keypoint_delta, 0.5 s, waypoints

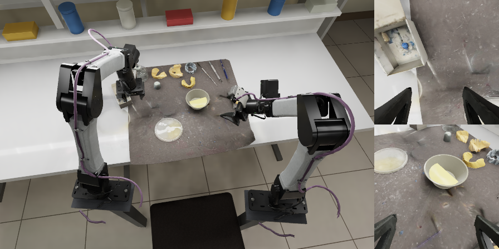R 173 786 526, -80 50 34, 36 -6 93, 89. L -220 800 574, 0 100 1, 99 0 16, 60. Camera 872, 1 87 49, 100 -1 0

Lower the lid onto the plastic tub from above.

R442476440555534594541508503 L526492485501499521493499516
